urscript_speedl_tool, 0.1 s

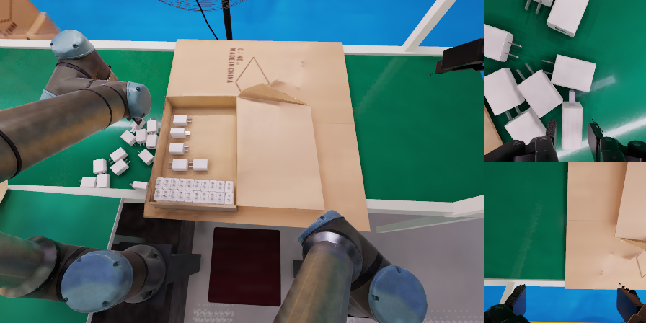R 369 323 290, 3 86 51, -100 1 4, 87. L -390 696 429, 0 100 0, -91 0 42, 34. Camera 750, -2 93 36, 100 2 0

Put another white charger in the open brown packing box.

speedl(in_tool([0.000, 0.000, 0.000, 0.00, 0.00, 0.00]), a=5) # right
rq_move(0) # right
speedl(in_tool([0.004, -0.001, 0.030, 0.00, 0.00, 0.00]), a=5) # left
rq_move(155) # left
